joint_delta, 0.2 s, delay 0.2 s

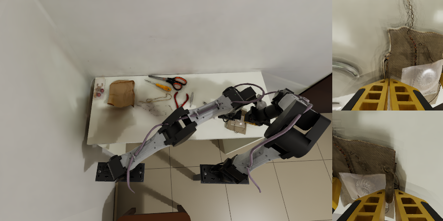R joints -37 107 63 -53 -13 -23, 252 -372 18, 5 26 -96, -25 -93 -26, 9. L joints -61 156 145 -63 5 -48, 275 -281 15, 7 -28 -96, -23 -94 26, 0. Camera -40 38 839, 38 0 -92, 2 -100 1

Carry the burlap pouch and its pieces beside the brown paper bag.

R500500500500500500495 L500508524487501501513
